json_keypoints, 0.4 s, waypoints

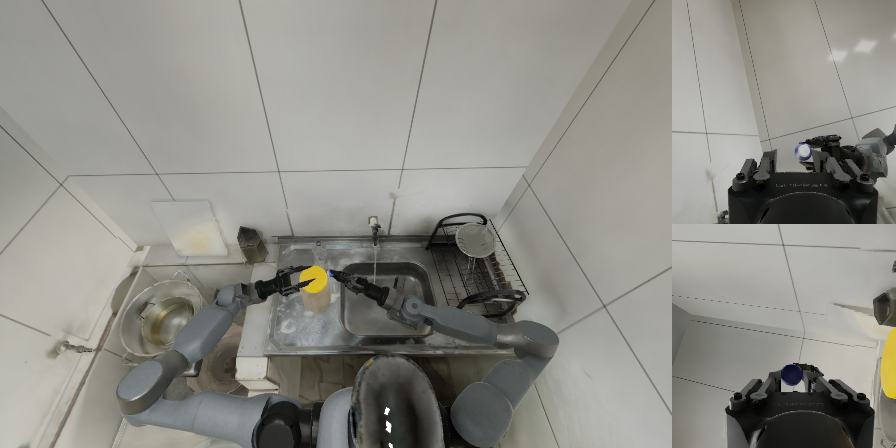R 425 105 338, 35 90 25, 21 18 -96, 26. L 423 179 342, 18 -94 30, -94 -25 -23, 43. Camera -55 77 1184, 63 2 -77, 0 -100 -2
{"right": {"points": [383.0, -3.0, 308.2, 420.1, 101.3, 360.1, 429.8, 109.7, 315.9]}, "left": {"points": [401.8, 291.8, 306.5, 393.4, 171.2, 334.5, 452.5, 187.0, 349.3]}}

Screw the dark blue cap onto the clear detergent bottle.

{"right": {"points": [381.5, 0.6, 313.6, 425.0, 100.1, 367.7, 431.5, 109.2, 334.2]}, "left": {"points": [400.7, 290.7, 304.3, 393.8, 170.6, 334.1, 451.2, 186.9, 349.2]}}
